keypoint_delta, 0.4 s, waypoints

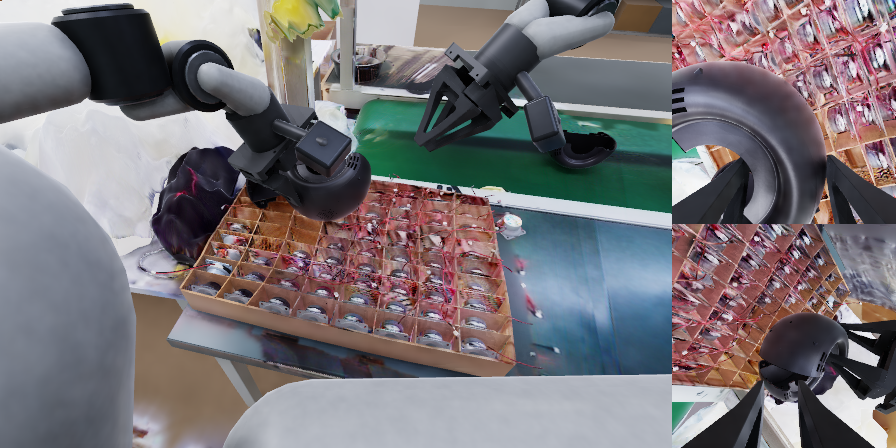R 113 225 364, -62 77 -14, -67 -61 -42, 21. L -45 286 349, 36 92 12, -58 32 -75, 48. Base. Camera 459, -1 72 70, 100 1 0

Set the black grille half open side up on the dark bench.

R500500500503503502497497498 L508508489538481545501497477 B500500500
